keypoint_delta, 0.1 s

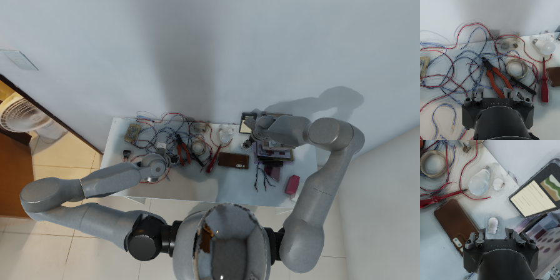R 207 1189 452, -12 99 12, 69 0 73, 46. L -183 1128 369, 12 88 45, 97 -1 -24, 47. Camera 1255, 0 93 37, 100 0 0

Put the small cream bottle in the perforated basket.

R494518499498499501503500497 L500500500504500499496500501
